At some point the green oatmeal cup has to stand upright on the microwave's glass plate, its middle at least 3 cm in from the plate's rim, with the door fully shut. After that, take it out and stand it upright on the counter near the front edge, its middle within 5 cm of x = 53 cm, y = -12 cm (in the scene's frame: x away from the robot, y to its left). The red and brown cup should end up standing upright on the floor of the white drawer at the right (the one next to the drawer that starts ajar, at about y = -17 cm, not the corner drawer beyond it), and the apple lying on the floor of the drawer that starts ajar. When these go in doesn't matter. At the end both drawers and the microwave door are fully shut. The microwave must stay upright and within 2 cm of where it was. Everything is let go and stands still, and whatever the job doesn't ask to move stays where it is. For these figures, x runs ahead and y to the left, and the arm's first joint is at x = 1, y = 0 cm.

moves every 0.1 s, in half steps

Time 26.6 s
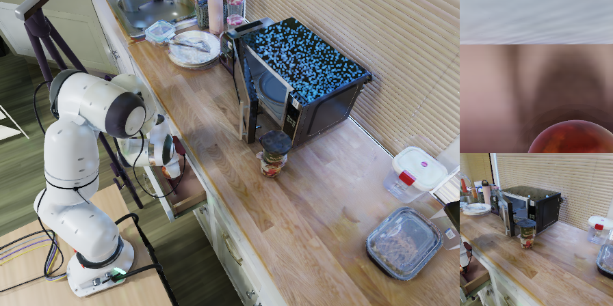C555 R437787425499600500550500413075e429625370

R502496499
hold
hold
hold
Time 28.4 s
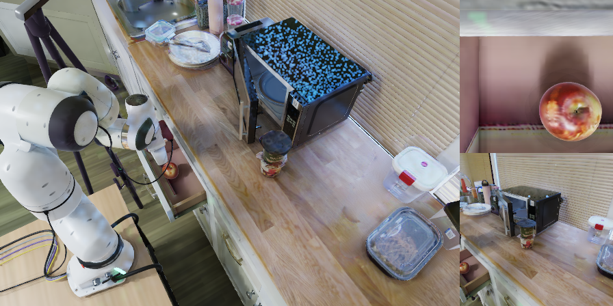C555 R428762423500600499550499413032e410611348

R433496483501500502487
R432496485503500501482
R432494485502500499484
R433500483500500500494
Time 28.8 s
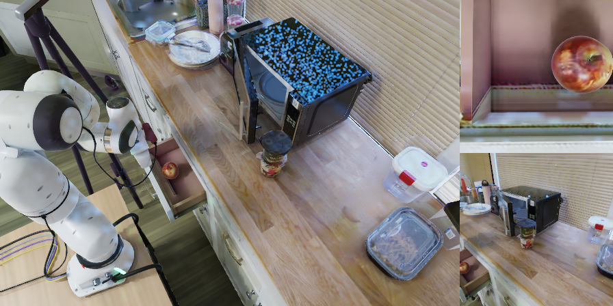C555 R413762420500600500550500414008e404610345

R459502491
R475514496501500502493
R480528498501500502493
R475534496
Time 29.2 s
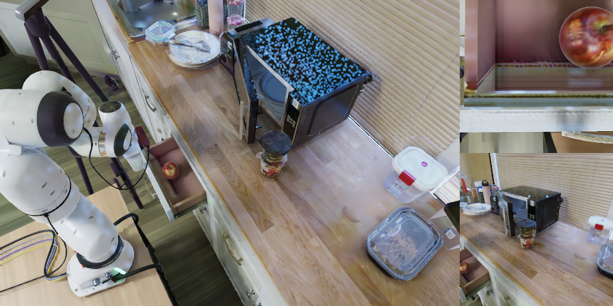C555 R407766418499600500550500414000e404610347

R485520499
R496514501
R499518503
R501522502
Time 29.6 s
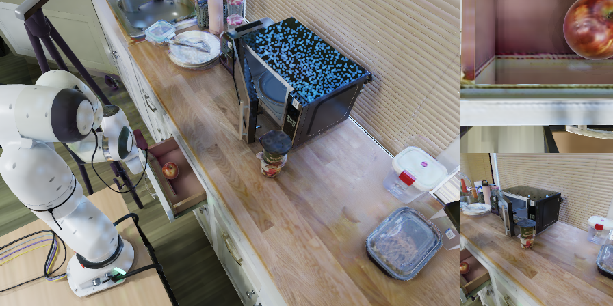C555 R406769418500600500550500414000e408611351

R501518504
R501514504
R499514503
R499516503
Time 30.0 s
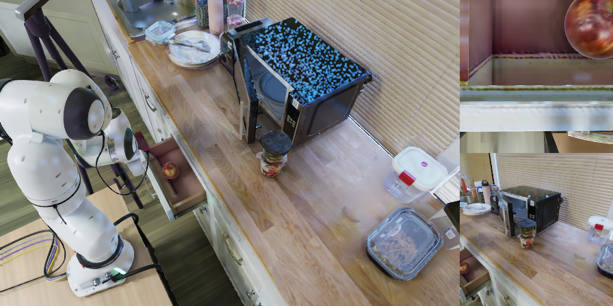C555 R406772418499600500550500414000e412613355

R499510503
R499504503
hold
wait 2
R514500510
